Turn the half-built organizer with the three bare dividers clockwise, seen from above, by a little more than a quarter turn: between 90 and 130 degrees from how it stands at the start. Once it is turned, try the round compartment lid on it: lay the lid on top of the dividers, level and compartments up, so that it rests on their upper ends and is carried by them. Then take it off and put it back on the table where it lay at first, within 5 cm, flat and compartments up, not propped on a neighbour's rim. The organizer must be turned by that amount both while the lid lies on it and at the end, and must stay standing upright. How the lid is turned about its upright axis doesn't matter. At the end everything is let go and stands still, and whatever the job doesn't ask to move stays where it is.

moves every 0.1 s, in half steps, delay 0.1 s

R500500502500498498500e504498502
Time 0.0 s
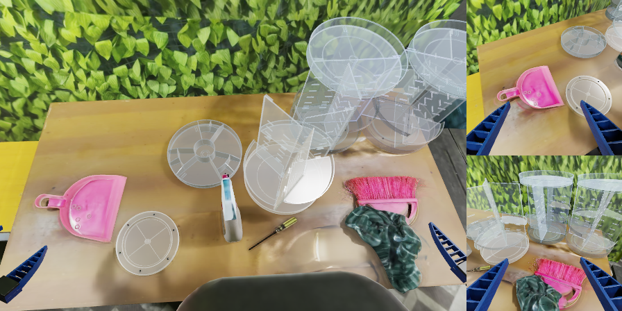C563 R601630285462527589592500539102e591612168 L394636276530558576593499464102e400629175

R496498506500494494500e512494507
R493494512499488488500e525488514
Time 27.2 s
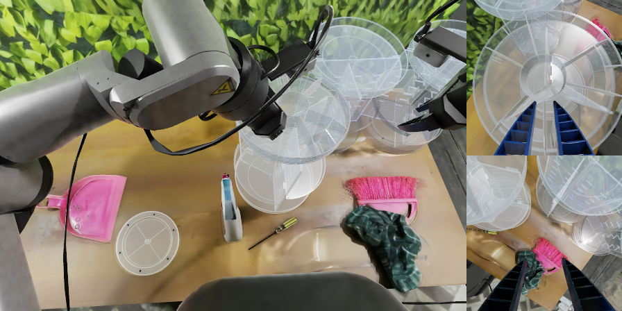C563 R577604322487595528576491565049e600543240 L516610327544585528554500416024e429565278

hold
L500502500
L500504500
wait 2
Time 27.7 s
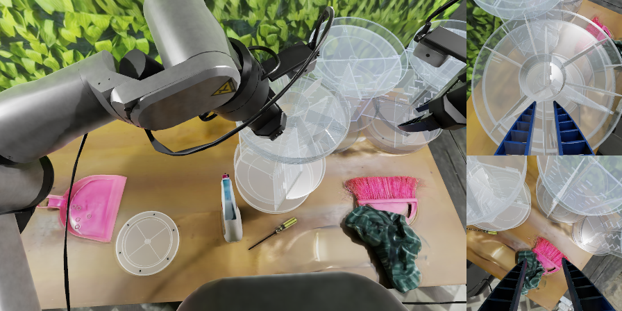C563 R577604322487595528576491565049e600543240 L516610326544585528554500416024e429565278

hold
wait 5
L500500500500500500476
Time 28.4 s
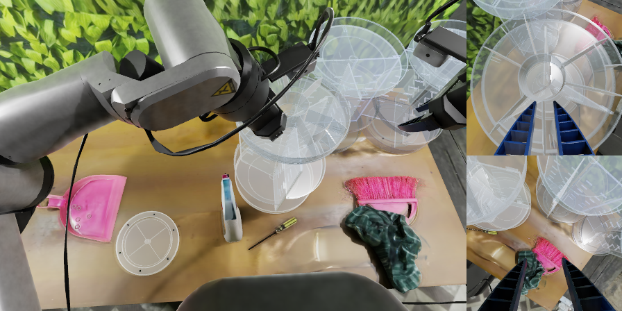C563 R577604322487595528576491565049e600543240 L516611326544585528553500416018e429565278

L500500500500500500476
L500500500500500500489
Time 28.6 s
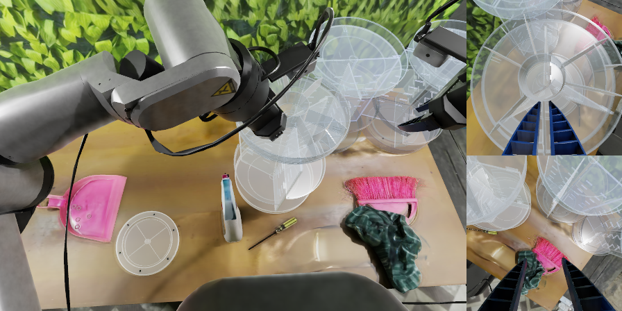C563 R577604322487595528576491565049e600543240 L516611326544585528553500416002e429565278

hold
hold
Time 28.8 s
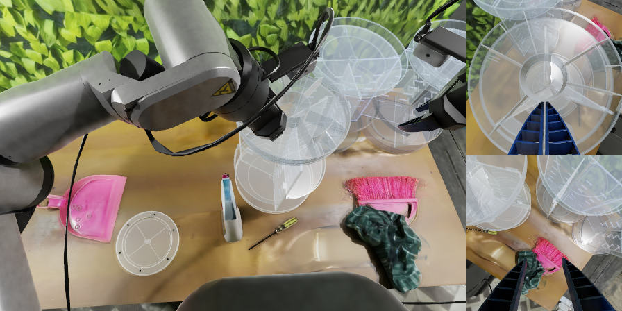C563 R577604322487595528576491565049e600543240 L516611326544585528553500416002e429565278

hold
L500492500
L500484500
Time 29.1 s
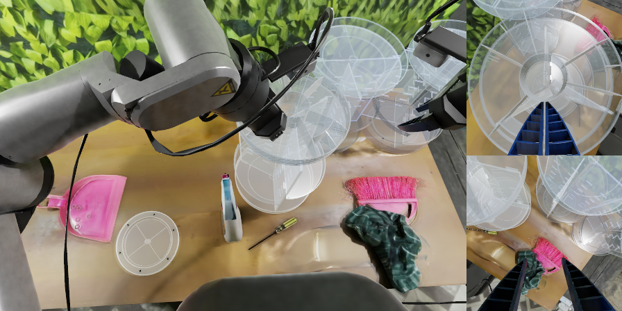C563 R577604322487595528576491565049e600543240 L516611326544585528554500416002e430565278

L500474500
L502466498
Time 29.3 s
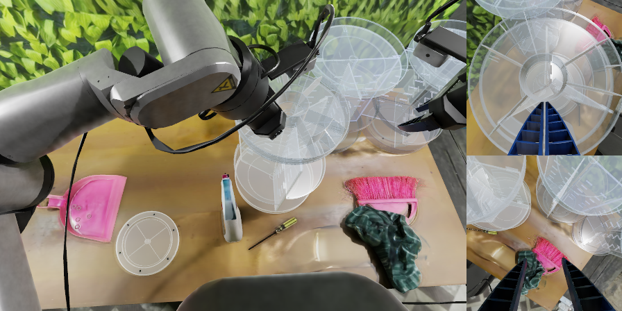C563 R577604322487595528576491565049e600543240 L515609327543586527554500416002e430564278

L504476500
L504488500
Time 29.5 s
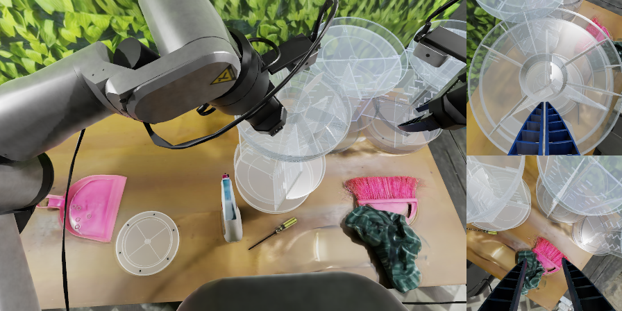C563 R577604322487595528576491565049e600543240 L516606327544586528554500416002e430563278

L502494498
L502494498
